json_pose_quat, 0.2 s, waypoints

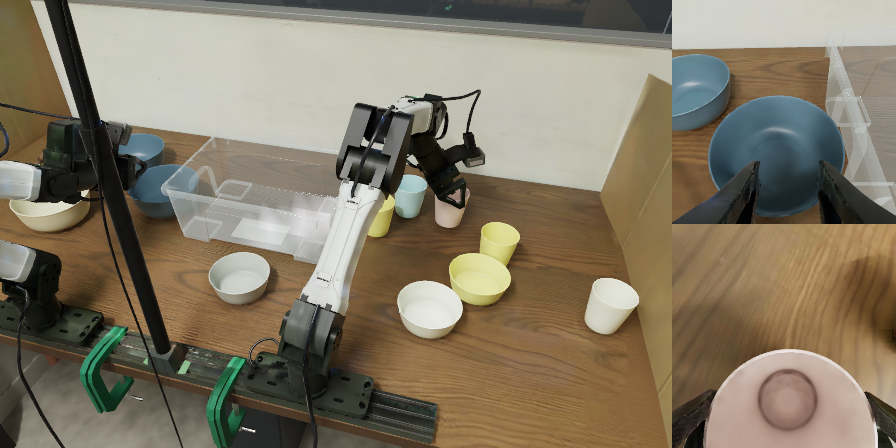R 522 -429 93, 19 -52 -83, -92 -39 3, 76. L 324 240 172, 92 -2 -39, -3 -100 -2, 33. Camera -438 -412 728, 76 21 -62, 27 -96 1
{"right": {"position": [0.522, -0.429, 0.093], "rotation": [0.172, 0.802, -0.523, 0.233], "gripper": 0.076}, "left": {"position": [0.324, 0.240, 0.172], "rotation": [0.000, 0.833, -0.015, 0.554], "gripper": 0.033}}

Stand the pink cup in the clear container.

{"right": {"position": [0.511, -0.406, 0.187], "rotation": [0.145, 0.810, -0.498, 0.274], "gripper": 0.061}, "left": {"position": [0.402, 0.273, 0.191], "rotation": [-0.059, 0.880, 0.039, 0.471]}}
